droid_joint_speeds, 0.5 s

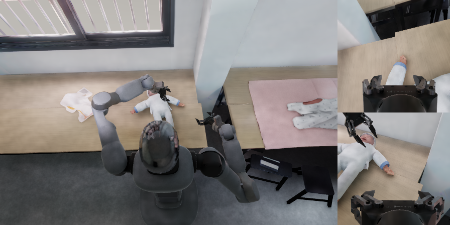R joints -94 49 45 122 26 -39 -28, 427 -271 155, 70 40 -59, 50 -87 1, 102. L joints -21 -64 80 -69 -47 15 42, 603 -40 156, 14 -54 -83, -97 9 -22, 76. Camera -182 -37 1406, 46 1 -89, -2 -100 -2

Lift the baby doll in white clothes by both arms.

[0.52, -0.26, -0.52, -0.30, 0.12, 0.07, 0.01, 0.00, -0.02, 0.36, -0.10, -0.29, -0.06, 0.08, -0.03, 0.11]
